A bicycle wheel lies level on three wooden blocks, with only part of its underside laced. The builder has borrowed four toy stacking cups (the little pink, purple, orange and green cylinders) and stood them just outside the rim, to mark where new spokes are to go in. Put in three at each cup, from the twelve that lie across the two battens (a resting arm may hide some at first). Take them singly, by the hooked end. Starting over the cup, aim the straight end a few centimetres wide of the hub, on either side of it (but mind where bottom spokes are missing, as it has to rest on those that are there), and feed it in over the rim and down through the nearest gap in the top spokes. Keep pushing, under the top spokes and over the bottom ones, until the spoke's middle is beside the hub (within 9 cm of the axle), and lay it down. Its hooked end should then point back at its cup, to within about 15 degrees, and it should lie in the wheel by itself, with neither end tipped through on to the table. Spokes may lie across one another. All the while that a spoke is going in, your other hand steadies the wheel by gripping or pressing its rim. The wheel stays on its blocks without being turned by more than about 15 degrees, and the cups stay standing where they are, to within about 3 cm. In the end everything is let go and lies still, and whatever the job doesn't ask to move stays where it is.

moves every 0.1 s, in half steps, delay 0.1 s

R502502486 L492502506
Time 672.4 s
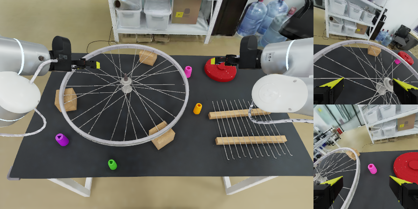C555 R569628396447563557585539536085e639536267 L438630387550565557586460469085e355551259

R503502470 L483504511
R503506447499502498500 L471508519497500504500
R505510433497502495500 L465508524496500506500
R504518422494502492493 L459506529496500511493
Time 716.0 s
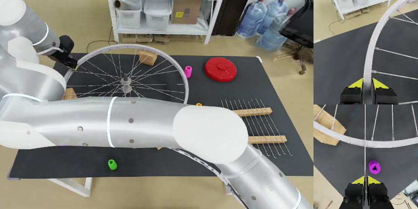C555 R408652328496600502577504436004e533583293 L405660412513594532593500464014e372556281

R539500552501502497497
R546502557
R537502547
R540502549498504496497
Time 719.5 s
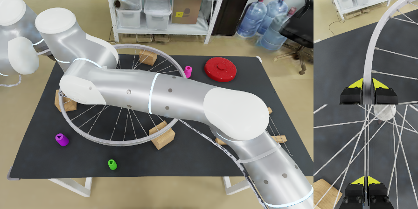C555 R438660366502600503576500435004e550588305 L405660412513594532593500464014e372556281

R500500500500500500508
hold
hold
hold
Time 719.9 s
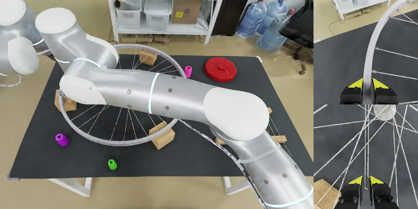C555 R438660366502600503576500435012e550588305 L405660412513594532593500464014e372556281

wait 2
R500484500
R500468500
R502452499
R504448496
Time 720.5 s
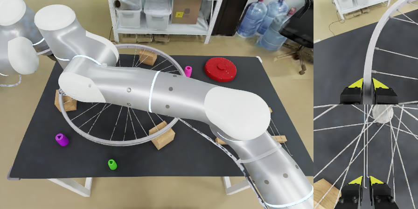C555 R439656366502600502576500435012e552586305 L405660412513594532593500464014e372556281

R537436484
R566424472
R588416470500494500500
R597416470500492500500
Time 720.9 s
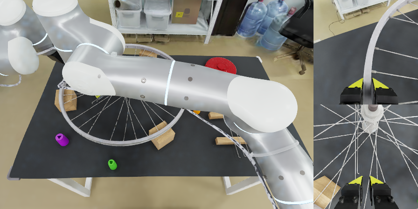C555 R449643361503600502577500436012e563578306 L405660412513594532593500464014e372556281

R596420468503490501500
R596420468503488501500
R584436472502488499500
R571450476503490501500
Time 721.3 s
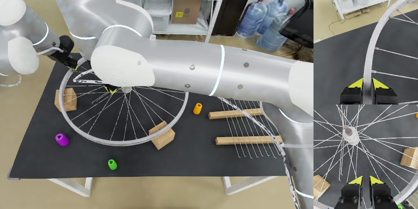C555 R467629356502600504581500442012e583570308 L405660412513594532593500464014e372556281

R567482473500490500500
R572504473500488500500
R573518475501488497500
R573522475501488497500
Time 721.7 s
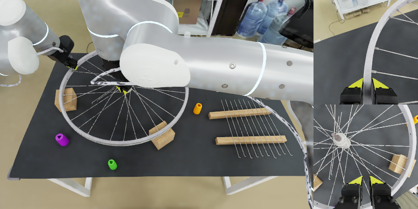C555 R479627351502600504585501448012e598568307 L405660412513594532593500464014e372556281

R567522473502486499504
R570522474502486499500
R570522474500488500500
R570522474500488500500
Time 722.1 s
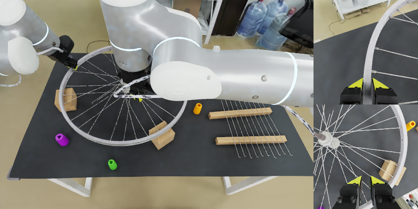C555 R492631346501600506590501456015e612569305 L405660412513594532593500464014e372556281

R570522474502486499500
R570522474501486497500
R569524473501486497500
R570522474502486499500
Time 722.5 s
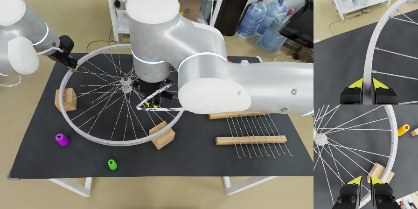C555 R504635342502600507594501466015e625571302 L405660412513594532593500464014e372556281

R572522473502486499505
R570522474502488499505
R570524474500488500500
R572524473499486498500
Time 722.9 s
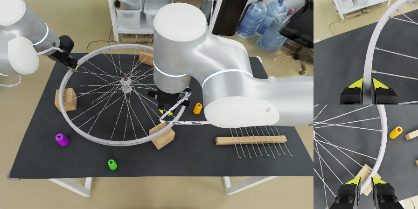C555 R517639337501600508597501476019e638572296 L405660412513594532593500464014e372556281

R572524473501488497500
R570522474502488499500
R569522473502488499500
R572522473502490499500
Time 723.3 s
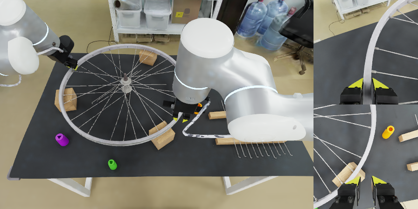C555 R530643333500600509599501485019e651573288 L405660412513594532593500464014e372556281

R571524472499490498500
R572524473499490498500
R570522474502490499505
R570522474502490499500
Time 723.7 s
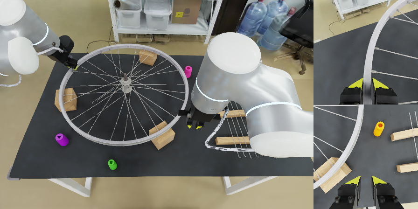C555 R542647329499600510600501494021e661573277 L405660412513594532593500464014e372556281

R571524472499492498500
R572524473499494498500
R572524473501494497500
R573524473501494497500
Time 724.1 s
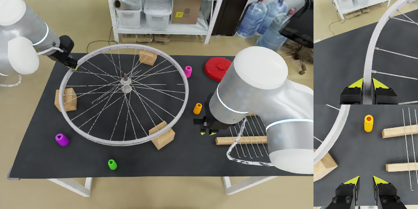C555 R555651324499599510600501501024e670572263 L405660412512594532593500464014e372556281

R573524471499496498500
R573524473499498498500
R573524473501498497500
R575526472499498498500
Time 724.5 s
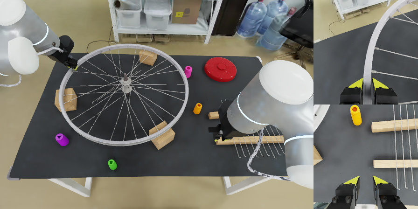C555 R567655320498599511600501506024e676567248 L405660412512594532593500464014e372556281

R574528470
R570528474
R548520480
R540518482
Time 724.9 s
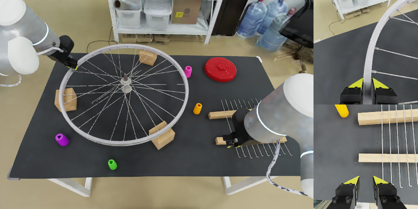C555 R579659316498599510600501506024e677561233 L405660412512594532593500464014e372556281

R533516486
R534518483
R529514486
R523512488e500494478
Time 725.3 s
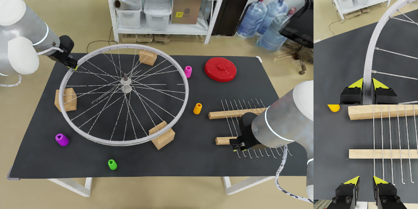C555 R584661314498599511600501506024e676558227 L405660412512594532593500464014e372556281

R518510491e501498484
R513508489
R511508490
R513506494
